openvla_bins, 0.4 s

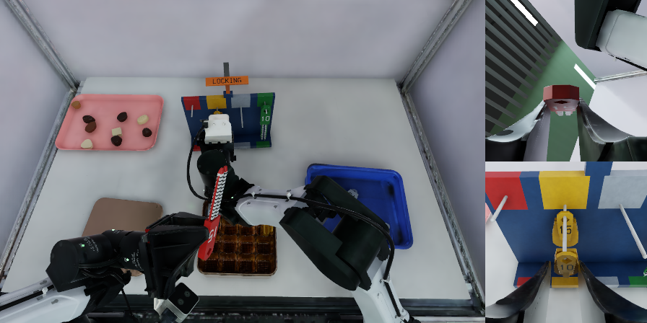R -63 -74 735, -5 -85 52, 100 -5 2, 23. L -48 99 383, 92 -4 -39, 37 -20 91, 26. Camera 737, 0 -49 -87

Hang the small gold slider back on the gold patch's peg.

126 126 131 106 131 123 0 128 128 128 128 128 128 0
